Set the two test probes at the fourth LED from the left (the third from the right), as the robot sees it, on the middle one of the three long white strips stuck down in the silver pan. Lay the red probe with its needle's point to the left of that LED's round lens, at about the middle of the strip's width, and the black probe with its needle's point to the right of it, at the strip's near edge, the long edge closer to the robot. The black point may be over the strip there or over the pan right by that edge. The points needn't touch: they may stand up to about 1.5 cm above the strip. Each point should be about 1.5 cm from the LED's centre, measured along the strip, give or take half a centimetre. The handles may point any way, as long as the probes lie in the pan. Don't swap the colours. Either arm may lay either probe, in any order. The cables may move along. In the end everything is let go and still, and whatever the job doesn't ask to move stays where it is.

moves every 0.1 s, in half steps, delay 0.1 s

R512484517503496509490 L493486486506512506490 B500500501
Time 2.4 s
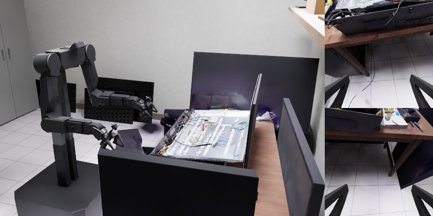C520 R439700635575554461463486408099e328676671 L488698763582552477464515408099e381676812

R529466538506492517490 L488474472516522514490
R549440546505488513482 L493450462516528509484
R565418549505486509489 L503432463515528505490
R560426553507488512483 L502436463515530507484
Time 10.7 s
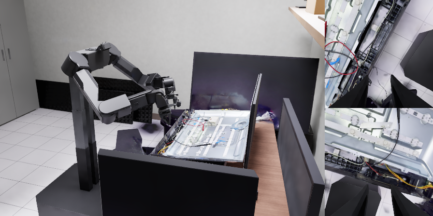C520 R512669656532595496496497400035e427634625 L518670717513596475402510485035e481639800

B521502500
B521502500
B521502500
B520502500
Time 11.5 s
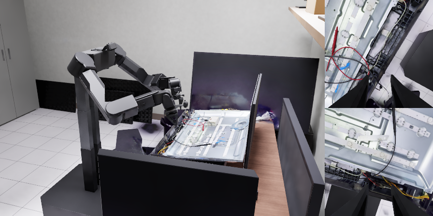C520 R522669653532595496496497400035e437634622 L528670714513596475402510485035e490639797

B521503500
B521503500
B521502500
B521502500
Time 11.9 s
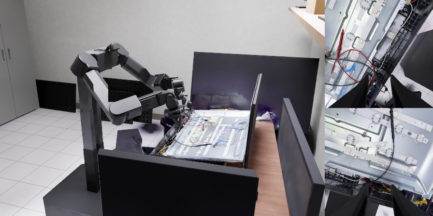C520 R527669652532595496496497400035e442634621 L533670712513596475402510485035e495639795

B521502500
B521502500
B521502500
B521502500
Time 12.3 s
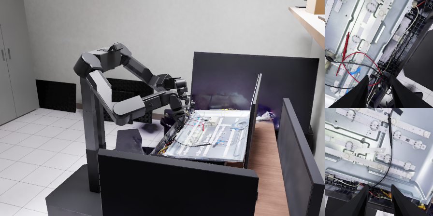C520 R532669650532595496496497400035e446634619 L538670711513596475402510485035e500639794

B521502500
B521502500
B520502500
B520503500
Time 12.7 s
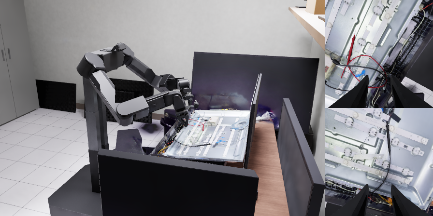C520 R537669649532595496496497400035e451634618 L542670709513596475402510485035e505639792

B520503500
B521503500
B521502500
B521502500
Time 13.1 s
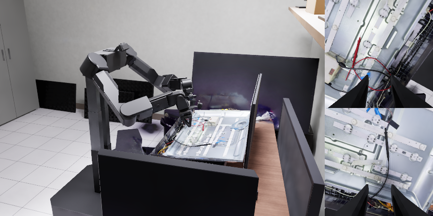C520 R541669648532595496496497400035e456634617 L547670708513596475402510485035e510639791

B521502500
B521502500
B521502500
B521502500
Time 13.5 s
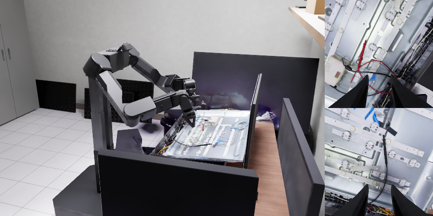C520 R546669646532595496496497400035e461634615 L552670706513596475402510485035e515639790

B521502500
B521502500
B521502500
B521503500
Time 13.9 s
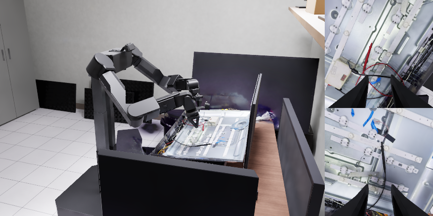C520 R551669645532595496496497400035e466634614 L557670705513596475402510485035e520639788

B521503500
B521503500
B520502500
B520502500
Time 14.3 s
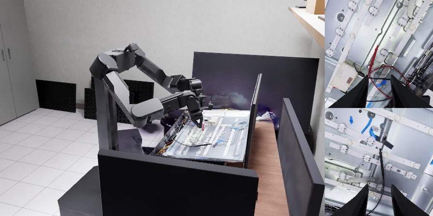C520 R556669643532595496496497400035e471634612 L562670704513596475402510485035e524639787

B520502500
B516502500
B511502500
B506501500
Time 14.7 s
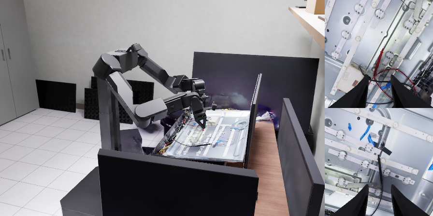C520 R560669642532595496496497400035e474634611 L566670702513596475402510485035e528639786

hold
hold
hold
L501526502510512498495
L501554502518522498495
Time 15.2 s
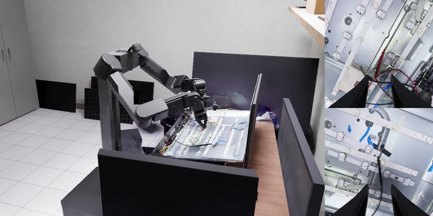C520 R561669642532595496496497400035e475634611 L566671702513596476401510489034e530638785

L505574502525524499492
L504574499523522500495e533458473
L502544493515514499500e534452482
L506534506518514498500
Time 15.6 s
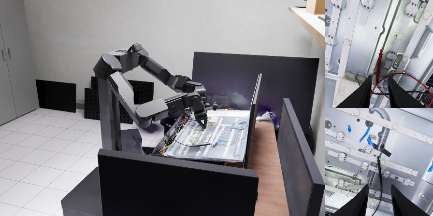C520 R561669642532595496496497400035e475634611 L565684701511599487401512507025e533634781

L513536512515512499500
L509548512517510500500
L503536501513508500500e516476475
L500522489506508500500e518472479
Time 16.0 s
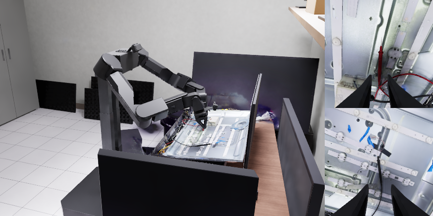C520 R561669642532595496496497400035e475634611 L567691703510599495402511514025e536630778

L505512496504506499500
L506516498
L497522497504502501500
L497524497
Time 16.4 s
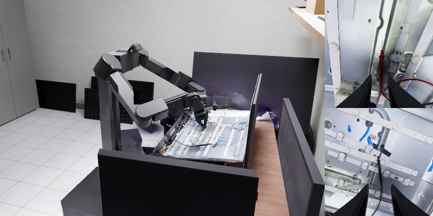C520 R561669642532595496496497400035e475634611 L569692703511599496402511515025e538627776

L494524496504504499500e508490487
L495522498e507486489
L499510504
L504498501
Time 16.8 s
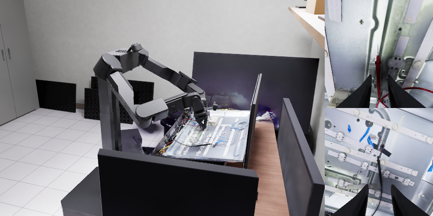C520 R561669642532595496496497400035e475634611 L568696703512599497402512518025e538626774

hold
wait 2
L502506499
L503514497
L501516497501502502500
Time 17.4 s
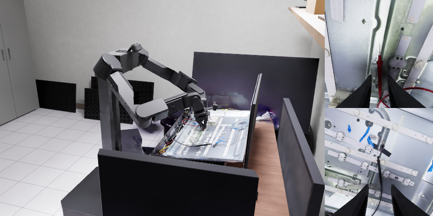C520 R561669642532595496496497400035e475634611 L568697703511599497402512517025e539626774

L499514496
L499510496502502499492
L499508496502502499492
L496506495500502500478
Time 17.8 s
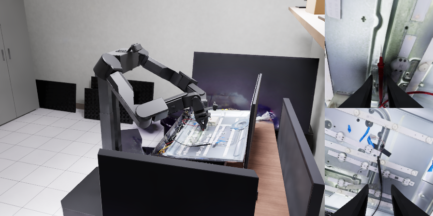C520 R561669642532595496496497400035e475634611 L569699703510599497402511517017e539626773

L496504495500502500483
L496502495502502499493
L496502495502502499493
L495502493500502500493
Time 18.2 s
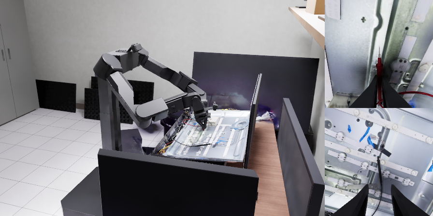C520 R561669642532595496496497400035e475634611 L569699703510599497402511517007e539626773

L494486496
L493468498
L508448480496494499493
L524432460493490498493e519460481
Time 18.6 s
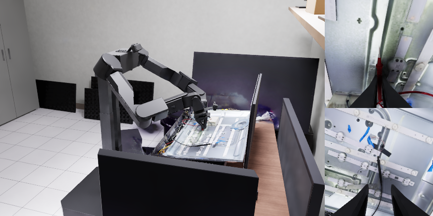C520 R561669642532595496496497400035e475634611 L567696702509600499402509517007e539625771

L544444444493486498493e522458454
L551466435496490495493
L534496452498490501493
L528506471501490502493
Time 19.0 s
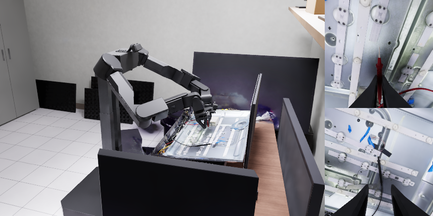C520 R561669642532595496496497400035e475634611 L575688690511599495401511509007e542620763

L534500477500490500493
L533492473500490500493
L524492479500494500493
L512504487
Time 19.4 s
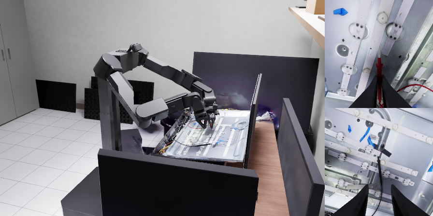C520 R561669642532595496496497400035e475634611 L579688685510599495401511504007e542618755

L507512495
L502516499
L497514497
L495516498
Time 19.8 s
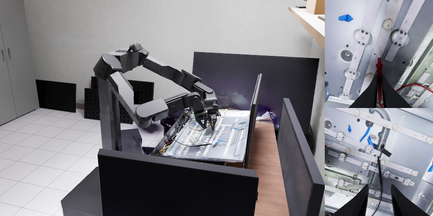C520 R561669642532595496496497400035e475634611 L580690684511599495401511503007e542618751

L494518496
L494522496
L495516498
L495512504
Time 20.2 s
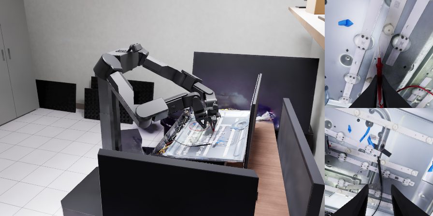C520 R561669642532595496496497400035e475634611 L581691682512599495401512503007e541618750

L494510506
L496510506
L496510506
L496508506
L495508504
L495508504
L495508504
L495506504
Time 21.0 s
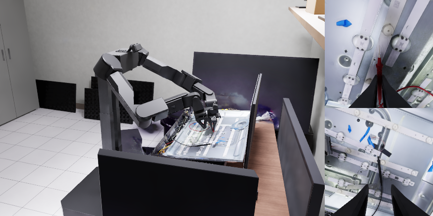C520 R561669642532595496496497400035e475634611 L580692682511599495401511503007e541618749

hold
hold
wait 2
L499504498
L497510497
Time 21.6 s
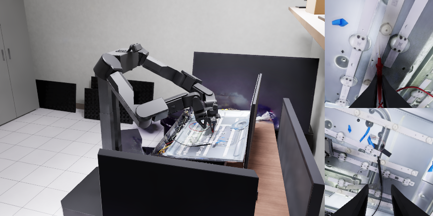C520 R561669642532595496496497400035e475634611 L580693682511599495401511503007e541619749

L496514499
L496516499
L497514499
L497508497
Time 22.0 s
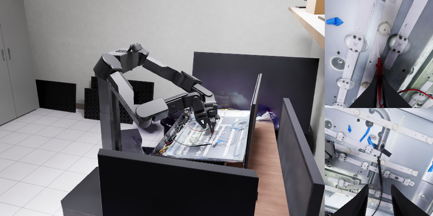C520 R561669642532595496496497400035e475634611 L579695683511599495401511504007e541620749

L497502497
L498500494
L498500494
L499500496
hold
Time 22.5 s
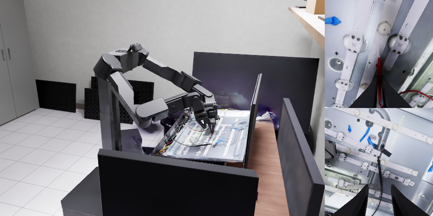C520 R561669642532595496496497400035e475634611 L579695682511599495401511504007e541620749

hold
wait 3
L500500500500500500514
L500500500500500500512
L499498498500500500510
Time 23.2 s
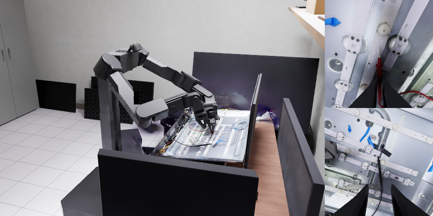C520 R561669642532595496496497400035e475634611 L579696682511599495401511504017e541620749

L499498498
hold
hold
L498480501
L496462501
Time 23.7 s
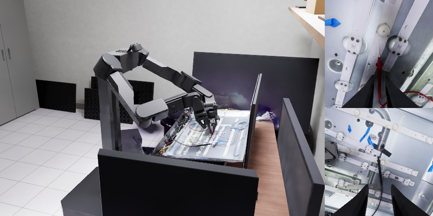C520 R561669642532595496496497400035e476634611 L579695683511599497401511503017e541620750

R502530499500496511495e513478495 L495434504492502501500
R504560499499490520495e522472501 L504416518489500498500
R505556479492494518500 L513426523490500495500
R506558475495498517494 L514432527488502496500
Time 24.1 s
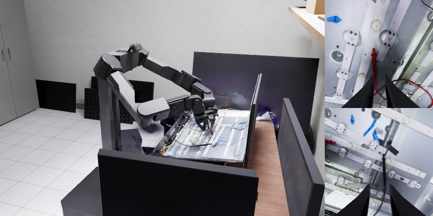C520 R560677642524597497502497400030e478632611 L577688686510599495401510503017e542619756

R508562487498494518494 L513432529486502497500
R507566491497496520500e535478521 L518430538486502497500
R508546493497498516500e533472516 L520442531489500498500e510464552
R511524483493498509500 L516446522490500495507e511462541
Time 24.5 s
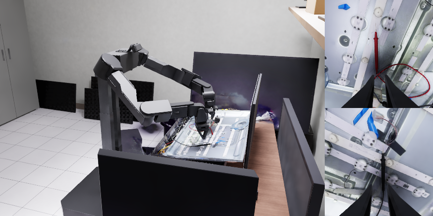C520 R560689642513599498508497400023e481630614 L577681692507599488400508503017e543617766

R512518487 L516450522493502492507
R507518495 L511458524494502496505
R503518497 L511464524495502498500
R501518497499500504500e514482503 L510464516495502498500
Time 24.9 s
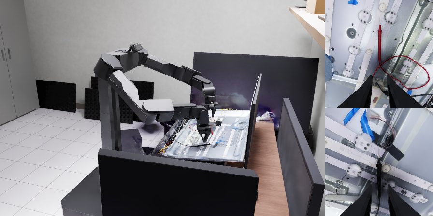C520 R562691641513599497508496400023e484628615 L578677695509599486401509503024e543614772

R499518498e516480503 L512462515494500496500
R504510488494500502500 L513460512494500496500e506466523
R509502488 L511460513492502496500e507464525
R507504491 L518462519495502493500
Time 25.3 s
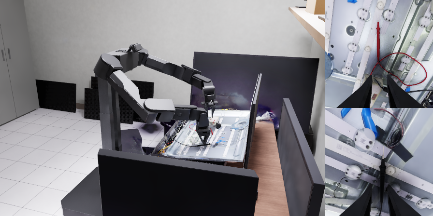C520 R561694641511599498509497400023e485627615 L578675697509598484400509503024e543613775

R507502495 L509472514
R506500498e512484504 L505478509
R506498500e512484504 L503480503
R505496492 L505480502
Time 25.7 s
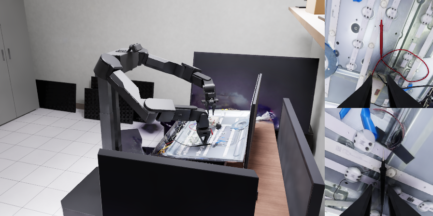C520 R561695642510599499509498400023e485627615 L579673698510598483401510503024e544611776

R507496489 L506480504
R507494489 L506480504
R504496494 L508482504
R504496499 L505488502
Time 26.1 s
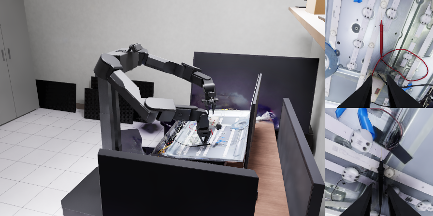C520 R562695641511599497509497400023e486626615 L579672699510598482401511503024e544610777

L502494499
hold
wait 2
R505504502
R507510502
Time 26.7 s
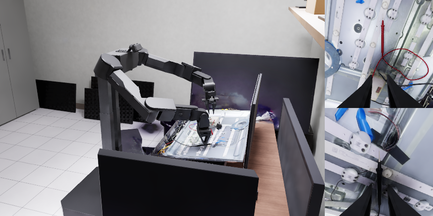C520 R562695641511599497508496400023e486626616 L579671699510598482401511503024e544609777

R507512502
R502510499
R499508498499500503495
R497508499499500503495
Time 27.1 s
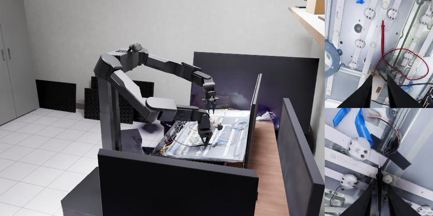C520 R563697641511599497507496400022e487626617 L579671699511598482401511503024e544609777

R498506501500500500479
R496504501500498500482e504490499
R496504499499498503494e504490499
R494504496497498503494
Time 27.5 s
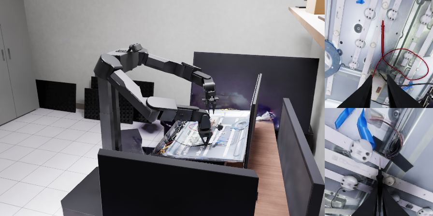C520 R564697642511599498508497400007e488625618 L579671699511598482401511503024e544609777

R495504493498502501494
R492492501
R492476503
R490458520503502501494
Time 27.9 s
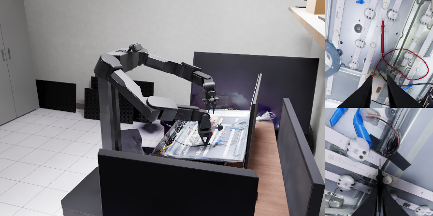C520 R563696641509599496507496400007e488624617 L579671699511598482401511503024e544609777

R491444529503508501494
R494454555504508499494
R497472569503506497494e518486515
R494492561504502499494e519486517
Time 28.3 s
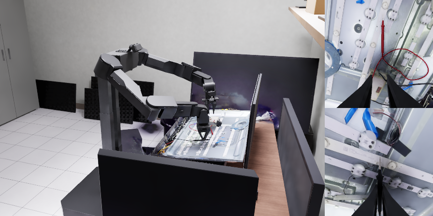C520 R560690646507600497496497400007e488623617 L579671699511598482401511503024e544609777

R494496560500498500494
R495494551500502500494
R494496549
R495500540503496501494
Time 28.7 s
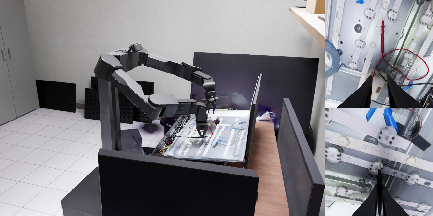C520 R560690654507600496493497400007e491623620 L579671699511598482401511503024e544609777

R496508531e516486514
R499514522e516484514
R503510514
R509502512
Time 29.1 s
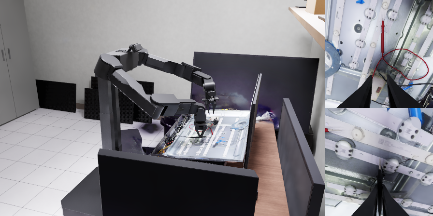C520 R558693659506600498496498400007e493622622 L579671699511598482401511503024e544609777

R510502509
R507506508
R506510511
R503508509e512488510
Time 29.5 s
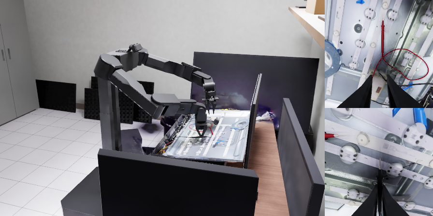C520 R560694660507600498495498400007e494622624 L579671699511598482401511503024e544609777

R499506504e508488505
hold
R506492498
R506492500
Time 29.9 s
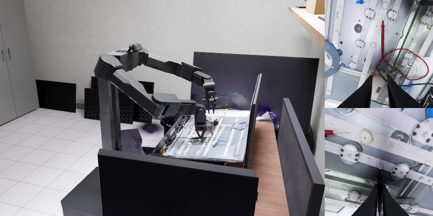C520 R559696661505600498496498400007e495622625 L579671699511598482401511503024e544609777

R506492498
R504494501
hold
hold
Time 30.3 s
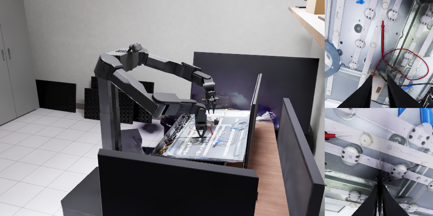C520 R560695661506600498496498400007e495621625 L579671699511598482401511503024e544609777

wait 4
R503504503
R506510504
R504510505
R501512504
R499512503
